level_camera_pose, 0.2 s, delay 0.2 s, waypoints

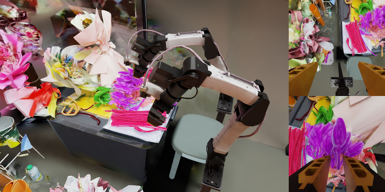R -61 757 990, -51 85 12, 0 -14 99, 27. L 36 617 574, -43 89 17, 34 -2 94, 94. Camera 931, -1 68 73, 100 1 0
R485689497449585512500486599027 L509654393457589517534498594094

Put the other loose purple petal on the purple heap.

R493681493449585512500486599028
